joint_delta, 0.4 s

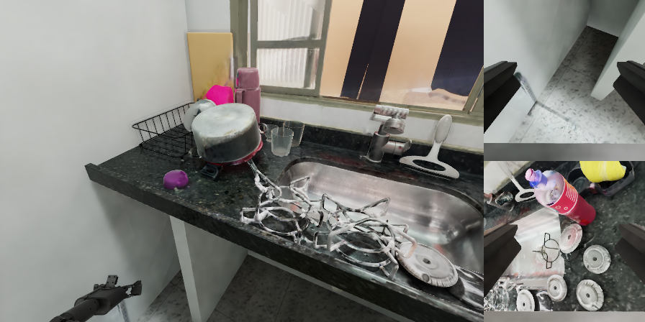R joints -15 -14 79 -69 99 115 24, 378 -761 251, 69 8 -72, -49 -68 -54, 78. L joints -81 -90 104 -99 19 45 -21, 601 415 -353, 74 2 -67, 1 -100 -1, 78. Torso joints 31. Base. Head 0 30. Camera 109 2 437, 87 0 -50, 0 -100 0

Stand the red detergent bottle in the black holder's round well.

B511507512
